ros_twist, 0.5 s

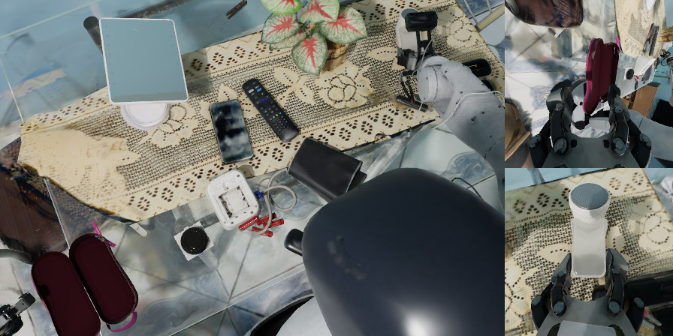R 556 -581 27, 68 -34 -65, -42 -91 3, 59. L 418 509 96, 38 -58 -72, 6 -76 65, 59. Camera 116 134 1200, 29 -16 -94, -49 -87 0

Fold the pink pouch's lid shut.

right_twist: {linear: {x: -0.001, y: 0.001, z: -0.002}, angular: {x: -0.01, y: 0.01, z: 0.00}}
right_gripper: {position: 0.080}
left_twist: {linear: {x: 0.000, y: 0.000, z: 0.000}, angular: {x: 0.00, y: 0.00, z: 0.00}}
left_gripper: {position: 0.060}
